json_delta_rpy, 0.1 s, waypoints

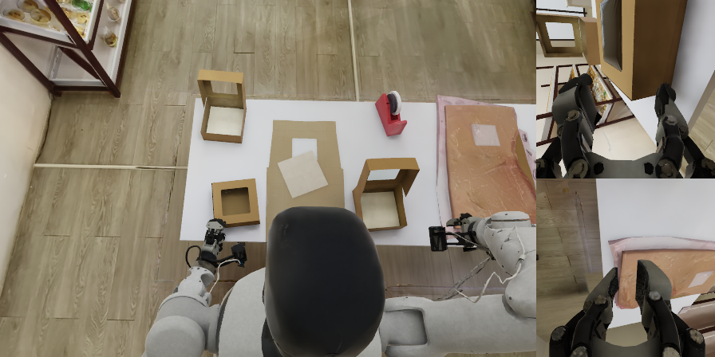R 261 -502 220, 24 2 -97, 97 8 24, 19. L 288 226 86, 89 -22 -41, -43 -8 -90, 65. Camera 56 58 1252, 33 0 -94, 0 -100 0

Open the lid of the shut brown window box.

{"right": {"position": {"x": 0.3, "y": 0.1, "z": 0.2}, "rotation": {"roll": 0.1, "pitch": 0.0, "yaw": 0.1}}, "left": {"position": {"x": 0.1, "y": -7.2, "z": -1.1}, "rotation": {"roll": 0.9, "pitch": -0.7, "yaw": -1.0}}}
